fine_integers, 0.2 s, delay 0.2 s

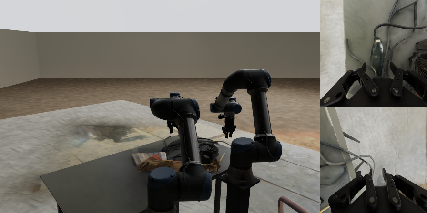R 420 -742 34, 0 0 -100, -15 -99 0, 34. L 600 -334 94, 0 -4 -100, -99 -11 0, 77. Camera -721 857 743, 76 -60 -24, -62 -78 0
41965,-74186,3441,31304,-2366,-49,3384,59983,-33431,9422,23191,-20774,484,7749

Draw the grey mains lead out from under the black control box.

41999,-73185,-813,31290,-2521,-42,3447,60060,-33689,4586,23122,-21274,-53,7721
